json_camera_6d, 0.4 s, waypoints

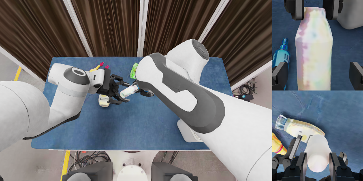R 3 -16 652, -52 29 81, 29 95 -16, 26. L -43 10 707, 81 23 53, -2 92 -38, 69. Camera 854, 1 -38 -93
{"right": {"position": [0.003, -0.016, 0.652], "rotation": [0.807, -0.150, 0.570, 0.286, 0.945, -0.156], "gripper": 0.026}, "left": {"position": [-0.043, 0.010, 0.707], "rotation": [0.582, -0.302, -0.755, -0.016, 0.924, -0.382], "gripper": 0.069}}

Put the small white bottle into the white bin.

{"right": {"position": [0.002, -0.015, 0.651], "rotation": [0.805, -0.160, 0.571, 0.294, 0.944, -0.149], "gripper": 0.000}, "left": {"position": [-0.047, 0.009, 0.707], "rotation": [0.581, -0.307, -0.754, -0.007, 0.925, -0.381], "gripper": 0.080}}
